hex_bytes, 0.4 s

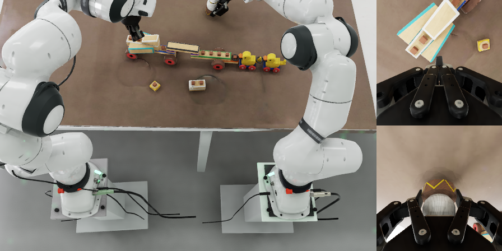R 103 1124 983, -52 86 2, -4 0 -100, 62. L -198 995 735, -3 100 0, 54 1 -84, 0. Camera 1153, 0 93 36, 100 0 0

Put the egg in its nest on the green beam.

7AAA256B98947FD905BF47FD801804800800800FFF
